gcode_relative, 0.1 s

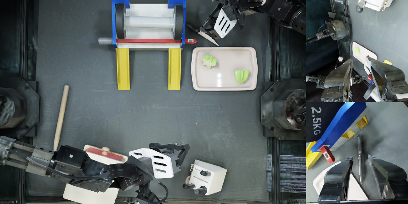R 272 -177 58, 5 53 -84, 80 -52 -29, 28. L -96 -80 227, 16 -77 -62, -6 62 -78, 27. Camera -1 1 854, 3 -1 -100, 1 -100 1

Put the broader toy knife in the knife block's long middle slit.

T1 G91 G1 X0.0 Y0.0 Z0.0 A0.0 B0.0 C0.0 S29.0
T2 G91 G1 X3.7 Y-0.1 Z0.1 A0.0 B-1.4 C-0.6 S28.1
